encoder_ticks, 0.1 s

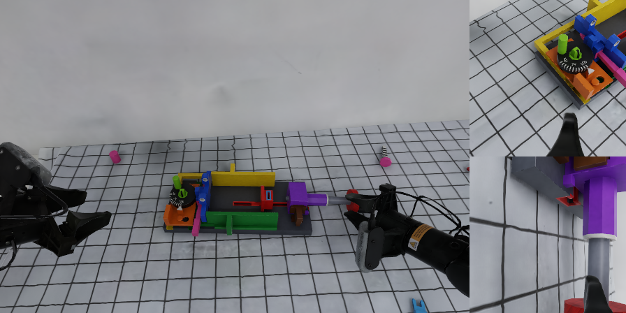R joints 5 105 -22 -31 -56 -70, 356 -185 71, 78 46 -42, 48 0 88, 33. L joints 35 66 -39 -59 62 99, 276 274 207, 60 -49 -63, -63 -78 1, 59. Camera 24 39 577, 69 2 -72, -1 -100 -4
2106,3243,1799,1698,1409,1249,33,2441,2802,1605,1373,2756,3175,59

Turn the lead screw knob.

2099,3114,1803,1656,1569,1342,40,2441,2802,1605,1373,2756,3175,60
